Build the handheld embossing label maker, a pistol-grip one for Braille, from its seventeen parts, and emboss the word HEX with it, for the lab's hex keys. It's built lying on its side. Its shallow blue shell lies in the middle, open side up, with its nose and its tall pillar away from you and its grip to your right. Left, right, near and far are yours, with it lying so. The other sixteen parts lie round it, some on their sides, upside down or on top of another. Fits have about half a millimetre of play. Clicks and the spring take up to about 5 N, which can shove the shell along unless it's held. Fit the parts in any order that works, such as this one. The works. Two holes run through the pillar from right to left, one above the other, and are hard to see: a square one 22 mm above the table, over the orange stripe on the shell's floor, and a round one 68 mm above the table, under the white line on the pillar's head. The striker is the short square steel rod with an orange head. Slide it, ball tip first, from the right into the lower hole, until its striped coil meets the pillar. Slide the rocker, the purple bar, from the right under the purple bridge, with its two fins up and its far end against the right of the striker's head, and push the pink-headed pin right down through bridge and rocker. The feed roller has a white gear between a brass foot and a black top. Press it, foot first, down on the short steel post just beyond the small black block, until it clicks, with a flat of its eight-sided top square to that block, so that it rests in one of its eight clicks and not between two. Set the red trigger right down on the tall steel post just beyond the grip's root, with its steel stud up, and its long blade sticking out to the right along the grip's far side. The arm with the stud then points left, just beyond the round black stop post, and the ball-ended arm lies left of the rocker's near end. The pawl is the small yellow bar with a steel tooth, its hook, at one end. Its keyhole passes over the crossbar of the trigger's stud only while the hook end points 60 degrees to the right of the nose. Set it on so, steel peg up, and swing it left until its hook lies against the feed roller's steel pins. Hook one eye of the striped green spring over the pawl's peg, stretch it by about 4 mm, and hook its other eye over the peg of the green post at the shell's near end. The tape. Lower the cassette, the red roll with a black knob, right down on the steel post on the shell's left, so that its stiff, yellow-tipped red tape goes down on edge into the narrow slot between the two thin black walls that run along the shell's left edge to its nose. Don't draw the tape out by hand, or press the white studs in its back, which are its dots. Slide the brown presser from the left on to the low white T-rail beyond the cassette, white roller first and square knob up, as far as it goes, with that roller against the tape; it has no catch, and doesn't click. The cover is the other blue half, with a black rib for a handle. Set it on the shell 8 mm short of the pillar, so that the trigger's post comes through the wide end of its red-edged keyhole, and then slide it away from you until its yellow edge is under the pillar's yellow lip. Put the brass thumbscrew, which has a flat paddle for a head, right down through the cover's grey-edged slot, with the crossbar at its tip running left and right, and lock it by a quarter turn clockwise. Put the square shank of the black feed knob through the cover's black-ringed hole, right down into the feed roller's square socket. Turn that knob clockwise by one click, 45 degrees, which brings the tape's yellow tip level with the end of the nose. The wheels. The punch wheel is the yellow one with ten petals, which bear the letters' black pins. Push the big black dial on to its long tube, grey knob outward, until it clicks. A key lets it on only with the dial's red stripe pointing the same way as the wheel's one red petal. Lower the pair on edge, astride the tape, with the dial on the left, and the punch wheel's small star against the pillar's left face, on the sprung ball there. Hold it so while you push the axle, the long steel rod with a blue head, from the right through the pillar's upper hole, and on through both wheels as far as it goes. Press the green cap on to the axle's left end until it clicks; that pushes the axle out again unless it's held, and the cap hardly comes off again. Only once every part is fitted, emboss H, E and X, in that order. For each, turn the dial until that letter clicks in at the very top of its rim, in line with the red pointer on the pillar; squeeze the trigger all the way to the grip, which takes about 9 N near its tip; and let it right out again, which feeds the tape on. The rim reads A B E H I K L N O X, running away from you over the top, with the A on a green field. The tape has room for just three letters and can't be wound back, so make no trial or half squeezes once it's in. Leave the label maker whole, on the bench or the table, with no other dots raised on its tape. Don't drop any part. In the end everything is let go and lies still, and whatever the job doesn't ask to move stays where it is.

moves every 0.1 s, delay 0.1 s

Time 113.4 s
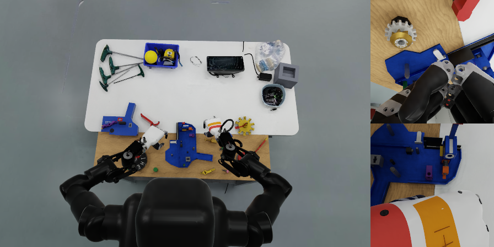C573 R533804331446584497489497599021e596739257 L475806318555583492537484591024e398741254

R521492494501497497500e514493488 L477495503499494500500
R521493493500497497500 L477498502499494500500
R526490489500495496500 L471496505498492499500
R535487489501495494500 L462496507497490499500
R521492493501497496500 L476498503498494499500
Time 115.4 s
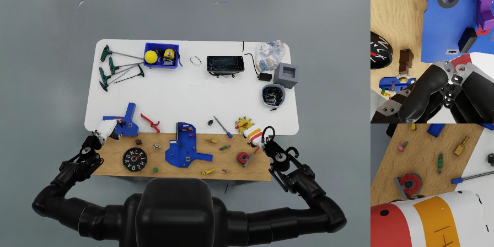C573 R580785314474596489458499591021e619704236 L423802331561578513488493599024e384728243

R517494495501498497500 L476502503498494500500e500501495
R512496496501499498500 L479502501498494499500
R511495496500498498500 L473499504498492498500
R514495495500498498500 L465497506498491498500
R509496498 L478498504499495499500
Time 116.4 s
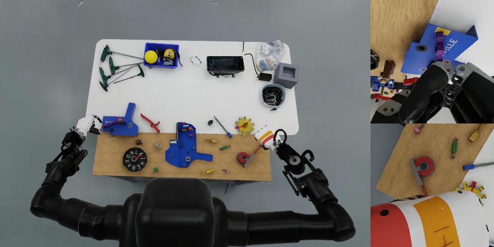C573 R591781311482598489452501588021e619696231 L398800336560577523465499594024e383726243

L490503504500497500500
L494504503500498499500
L497503502
L500504502
L503506501
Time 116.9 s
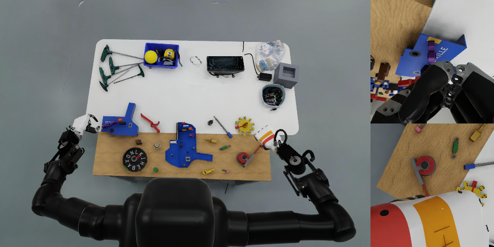C573 R592781310482598489452501588021e619696231 L393801337559577525461500592024e383727244

L505508501
L504507501
L503504501
L502502501
L502501501
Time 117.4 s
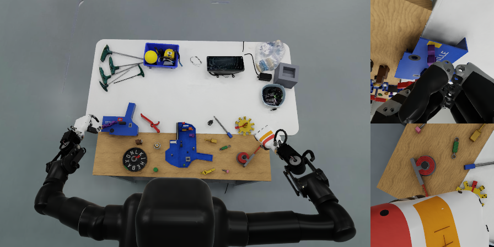C573 R592781310482598489452501588021e619696231 L394803338559577525461500592024e384728245

L502501500
L502501500
L502501500
hold
hold
hold
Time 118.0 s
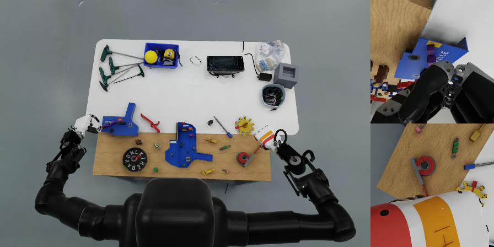C573 R592781310482598489452501588021e619696231 L394804338559576525461500592024e385729245

L502504500500499500500
L504509501
L505513500
L504513501
L503507502
L503506502
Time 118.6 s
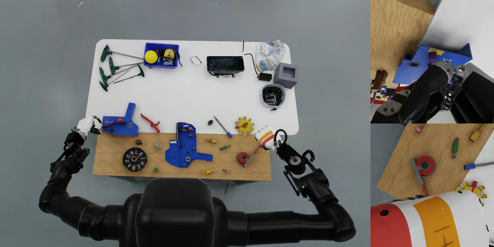C573 R592781310482598489452501588021e619696231 L396808338559577525461500592024e387732246

L502507502
L503508501
L502504502
L501503502
L501504501
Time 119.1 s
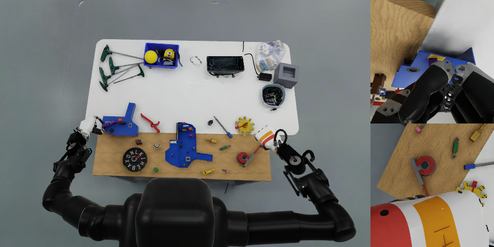C573 R592781310482598489452501588021e619696231 L397811338559577525461500592024e388734247

L502505501
L502504501
L501504502
L500502501
L500501501
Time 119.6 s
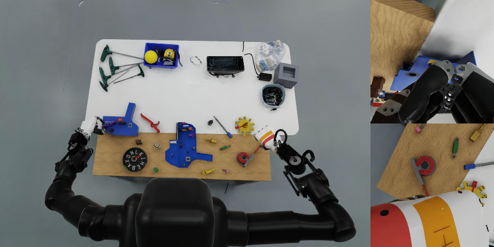C573 R592781310482598489452501588021e619696231 L397814339559577525461500592024e389735248

L500500501500500500473
L500500501499500500473
L500499501499500500493
L499499500500499500495
L499500500500499500495
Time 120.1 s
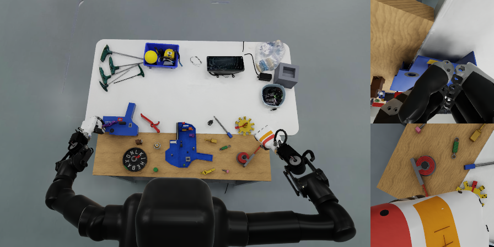C573 R592781310482598489452501588021e619696231 L398814339559577525461500592010e389735248

L499500499500500500495
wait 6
L500491500
L500482501
L509478494500502500495
L520478486500505501495
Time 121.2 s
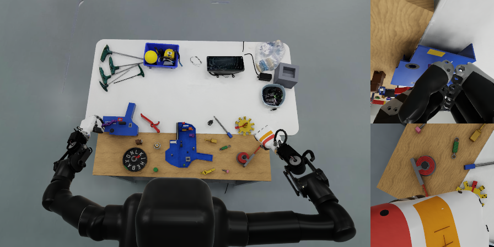C573 R592781310482598489452501588021e619696231 L399809339560576525461500592010e388733246

L527487479500507501495
L527495479500507500495
L527500478499506500495
L528500479499506500495
L530500479500507500495
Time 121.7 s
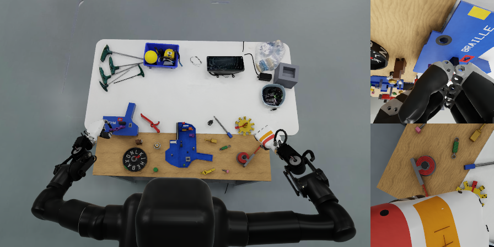C573 R592781310482598489452501588021e619696231 L412804330562576518472501596010e383728240

L529500479500507500495
L529500479500507500495
L529499480500507501495
L530499480499507500495
L530499480500507500495
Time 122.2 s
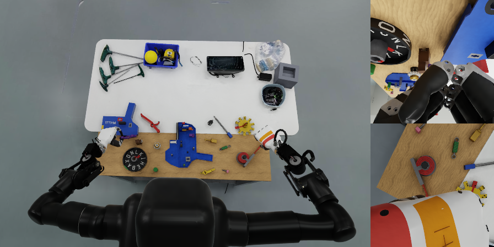C573 R592781310482598489452501588021e619696231 L427803319563577510484500599010e383728237

L530500480500507500495
L530500480500506499495
L531500481500506499495
L533501480500507499495
L533500480500507499495
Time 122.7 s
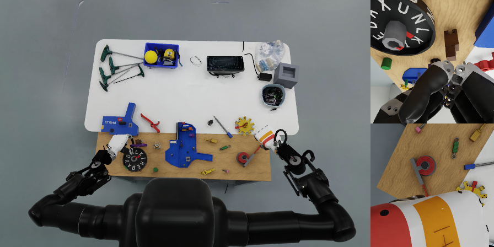C573 R592781310482598489452501588021e619696231 L441803309564577502496500600010e383729235

L532501480500506499495
L533502480500507499495
L533502481499507499495
L532502481499506499495e510517495
L533502482500507499495e512518493
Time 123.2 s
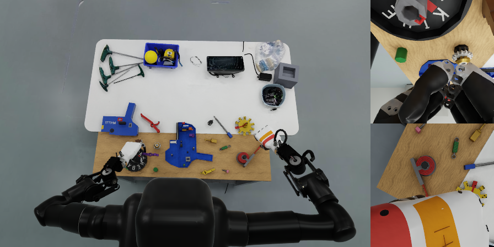C573 R592781310482598489452501588022e619696231 L456804299563577494509501600010e386734235

L534505479499506499495
L533506479500506499495
L534507480500507498495
L532507482500506498495
L527509485500505499495
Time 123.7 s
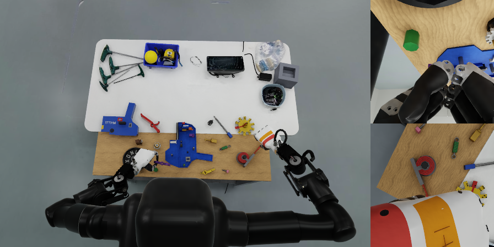C573 R592781310482598489452501588022e619696231 L472808289562577486521501598010e392741233

L523510488500504499495e516516492
L518510491500504500495e515515490
L514507491
L508508495
L504510498
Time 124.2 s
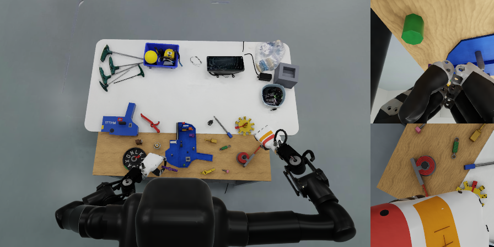C573 R592781310482598489452501588022e619696231 L480812284561577482527500596010e397747231

L503510498
L503508499
L503505499e506504494
L503505499e505504494
L503506497
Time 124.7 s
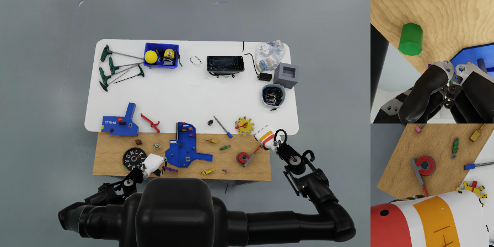C573 R592781310482598489452501588022e619696231 L480816284561577482527500596010e399749230

L502507499
L502506500
L502503500
L502500500
L502499500
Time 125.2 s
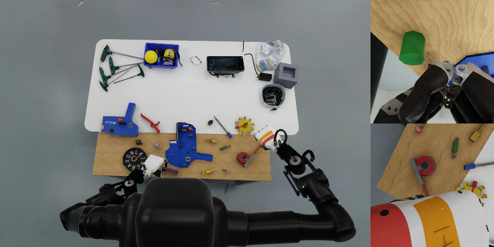C573 R592781310482598489452501588022e619696231 L480819284561577482527501596010e400750229

L502500500
L502500500
hold
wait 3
L500502501500501500495
L500505500
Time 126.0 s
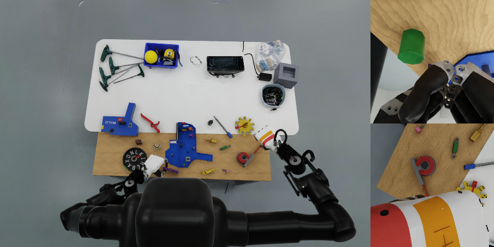C573 R592781310482598489452501588022e619696231 L481819283562577482527501596010e401750229

L500506500500502499495
L500506499
L499505500
L499504500
hold
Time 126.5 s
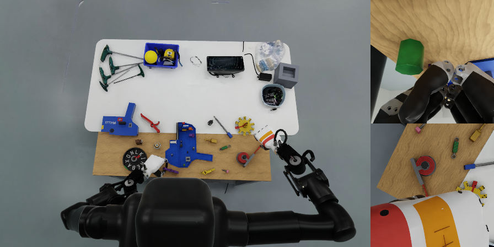C573 R592781310482598489452501588022e619696231 L481821283562576481529500596010e401750230

hold
hold
hold
L500500500500501500525
L500500500500501500525
L500501500500500500515
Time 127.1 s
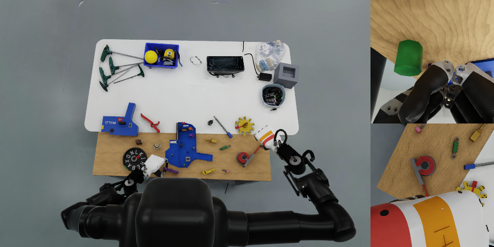C573 R592781310482598489452501588022e619696231 L481821284562576481530500595017e401750230

L499501499499500501505
hold
hold
hold
R492502497500498501507 L498492501
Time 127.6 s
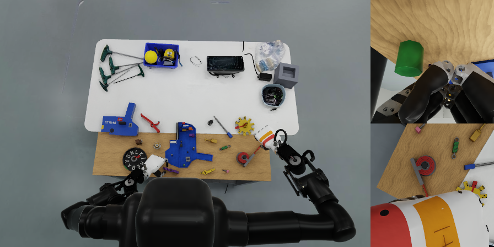C573 R592781310482598489452501588022e619696231 L481822283561576480530501595023e400750230

R483505494499496503507 L496483502
R473508491498494504506 L487478506501500501500
R467510490497493504500 L479478508502501502500
R469509490497494504500 L478482508501501503500
R469508491498494505500 L475486509501502505500
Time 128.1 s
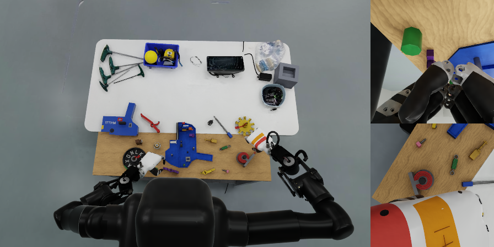C573 R581783307478596484445501583025e619699233 L476813286561577480530500595023e395745230

R468509491498494505500 L471486512503503506500
R465510490497493505500 L468486514503503506500
R479506494498496503500 L480492508502502504500
R478505494498496503500 L479492508502502504500
R471508491498494504500 L474489510502503505500
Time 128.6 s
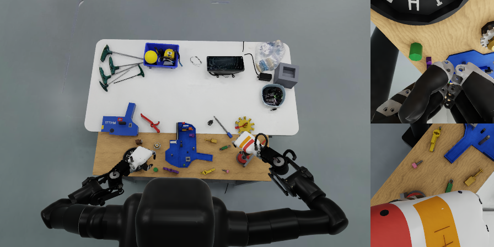C573 R567787303473594478437500578025e619704235 L464807291554582481534499594023e388737233

R464509489498493505500 L467487514503503507500
R478506494498496503500 L480492508501502504500
R478506494498496503500 L480492508501502504500
R472508492498494504500 L474488510502503505500
R465509489498493505500 L467486514503503506500
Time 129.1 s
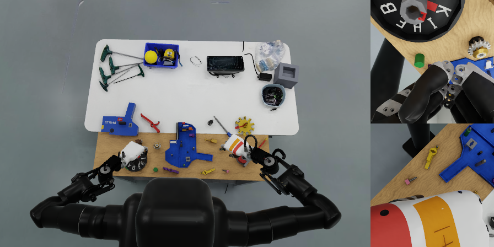C573 R554791300469591473430498572025e617711239 L453801296548586481538499592024e383729234

R478505494499496503500 L479492508502502504500
R478506494498496503500 L478493508502501505500
R472508492498494503500 L474489511502502505500
R465509489497493505500 L468486514502503506500
R478505494498496503500 L478492509501502505500
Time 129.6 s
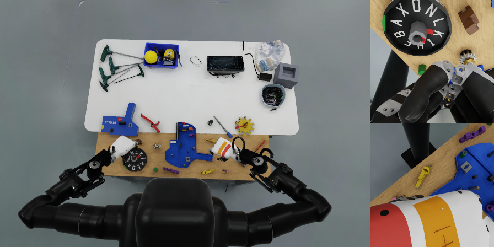C573 R540794295467588466424496565025e614719243 L441796301541590483542498591024e379720235

R478506494498496503500 L478492509502501505500
R472508493498494504500e489521507 L474489511502502505500
R465509489497493505500e486525509 L467486514503503506500
R478506493498497503500 L478491509502502504500
R478506493498496503500 L478492509502501505500
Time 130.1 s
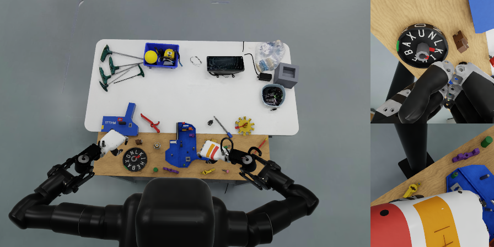C573 R527798292464584460419493558025e609728248 L430791306533593484546499589024e377712235

R472509492498494504500 L474489511502502505500
R465509489497493505500 L468485515503502506500
R478505494499496503500 L479491510502501504500
R478505494499496503500 L483493508501501504500
R472508492498494504500 L481492508501502504500
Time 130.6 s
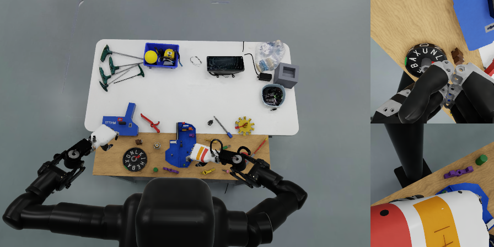C573 R515801288463581454415490551026e603735252 L419786311526596486549499587024e376706236

R465509489497493505500 L477489510502502505500
R467508491498494504500 L480490509502501504500
R472507492498494504500 L484492508502501503500
R477506493498495503500 L488494506
R485504496499497502500 L491496504
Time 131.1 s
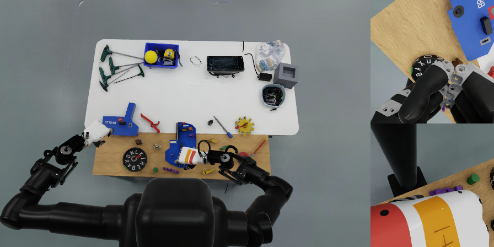C573 R501805284463576447411486543026e594742257 L411783314520597488551500586024e376703236

R488505496 L492496504501500502500
R491507497500499501500 L493496504
R492507496 L494496503
R494507496499499501500 L494497502500501501500
R496505497e496499506 L495498502
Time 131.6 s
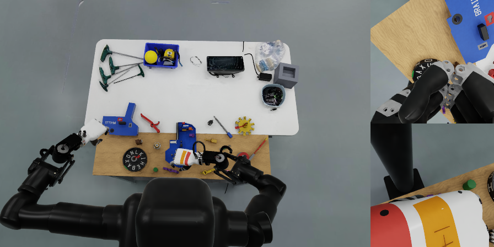C573 R496808283463575446410484540026e590744258 L408781316519598488552500585024e376702236

R498505498e498498506 L497499502
R499505500
R499506499
R499506498
R500505498
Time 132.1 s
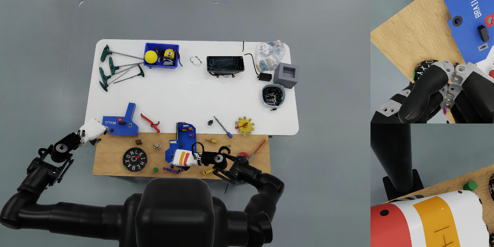C573 R495810282462575445410484540026e589744259 L407781316518598488552501585024e376702236

R500503498
R499501498
hold
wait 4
R500506500500499500500
R499512500500498500500
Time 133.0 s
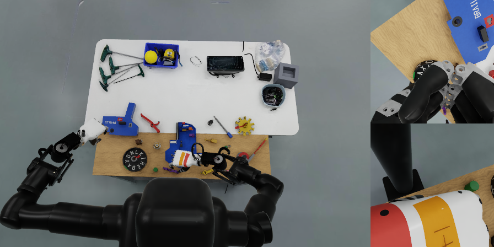C573 R494812281463575445410484540026e588745259 L407781316518598488552501585024e376702236

R499515499
R499513499
R499510498500499499500
R499508498e495499506
R499507499e496498506
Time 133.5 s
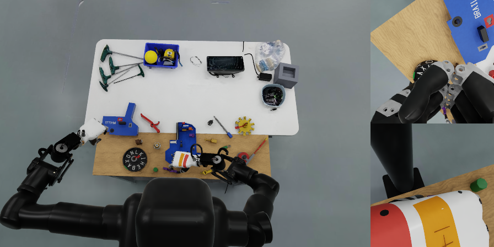C573 R494818281464575444409485538026e585747259 L407781316518598488552501585024e376702236

R500507501
R499504501
R499504500
R499506499
R500504499
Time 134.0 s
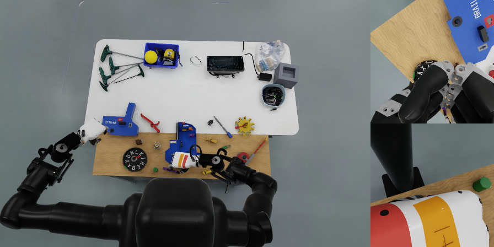C573 R493820281464575445409485538026e583747261 L407781316518598488552501585024e376702236

hold
R500500500500500500471
R500500500500500500471
R500500500500500500492
R500500500500500500494
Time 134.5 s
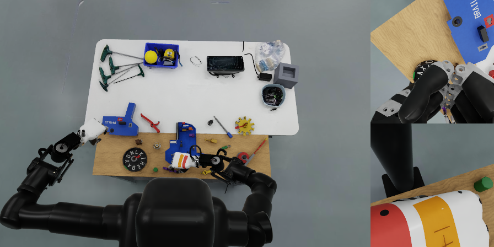C573 R493821280465575444409485538012e583747261 L407781316518598488552501585024e376702236

R500500500500500500493
R500500500500500500493
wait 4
R500491500 L509503500500500499473
R500482500 L518507500500500498473
R503475506500503501493 L529512499500500496494
R506473510500506500493 L535515499500501496500
R508475511501507500493 L535514498500501496500
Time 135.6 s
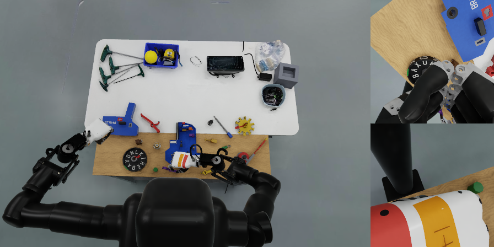C573 R493814281463574445410485540012e587745260 L414784316521597489552499585000e376706237

R508480512501509500493 L535513499500501495500
R510485514500511500493 L535514499499501495500
R511487514500512500493 L537514499499500495500
R508492509500508499493 L526508500500500496500
R508495508500507499493 L526509499500501496500
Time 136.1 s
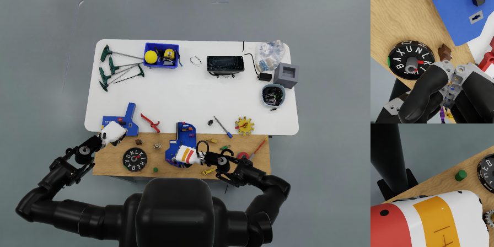C573 R497805287454575452418484555012e594742257 L430791316527596488552496585000e379717241

R509494512500510500493 L530512499500501497500
R511492515500512500493 L537515499499500496500
R507495509500508500493 L526508500500500496500
R507497509500508500493 L525508499500501496500
R509497512499510500493 L528513499500500496500
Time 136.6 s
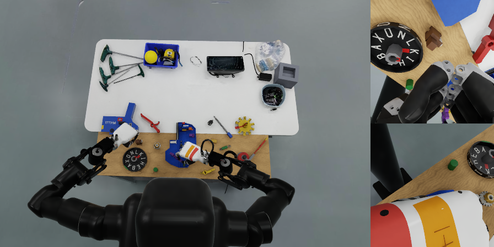C573 R501802292447575460427484567012e597741254 L443796316532594488553493585000e383726243

R510495515500512500493 L537515499499500495500
R507497509500507500493 L525509500500500497500
R506498508500507500493 L525508500500501497500
R509498513500510500493 L529512500500500496500
R510498514500512500493 L537514499500500495500
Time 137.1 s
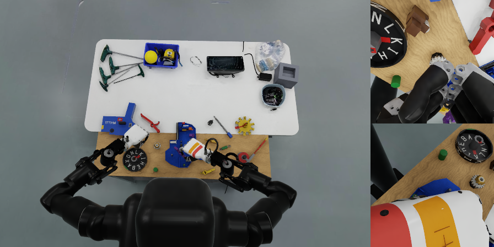C573 R504801298442575469439484578012e598742251 L456802316537592488552490585000e389735246

R507499509500508500493 L525509499500500497500
R506500508500508500493 L525508499500501496500
R509500512500510500493 L529512501500500496500
R509500514500512500493 L536514499499500495500
R505500509500508500493 L526508499500500497500e512507511
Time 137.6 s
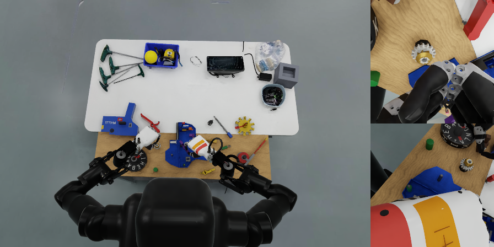C573 R509801305437576482456485589012e598743249 L472809316544589487552487584000e398743249

R504500508500507501493 L525509499500501497500e512505512
R507501512500510501493 L527510504501500497500
R509503514500512500493 L535514501500500496500
R505502509499507500493 L525509499499501496500
R506503511500509500493 L520515499499501497500
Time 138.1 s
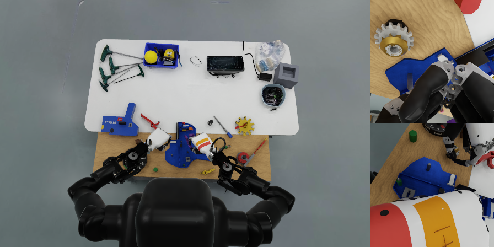C573 R512801309435575491469485594012e597745247 L484814315548587487552484584000e406748253

R510506517500514500493 L520524500500500498500
R508505513500511501493 L518520497e516505510
R509508514500512501493e487514489 L508516496e507500508
R512512520500516500493e481519487 L495516501
R511517517499517500493 L493516496
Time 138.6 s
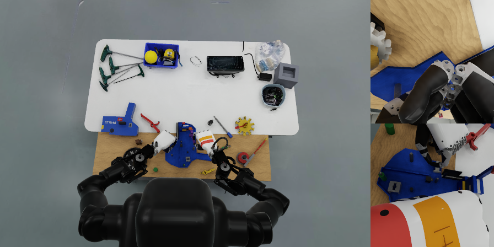C573 R517804317434575506490484598012e592750244 L489823315550586487551483584000e412751256

R508516514499513500493 L495512493
R506514511499510501493 L496509493
R504513507500506500493e485511490 L497506495e498497503
R501512502e487510488 L497506495e498496505
R499512498 L497506495
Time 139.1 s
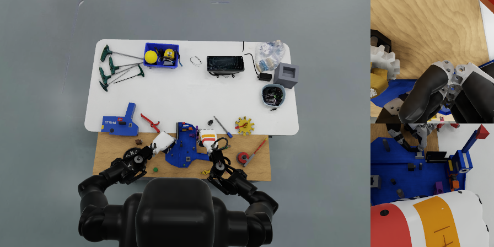C573 R520811323437575517507484598012e584756241 L488826315551585488551481584000e413751256

R500509500 L497506495
R501506501 L497506495
R500505501 L497506495
R500505500 L497506495
R499506500 L497506495
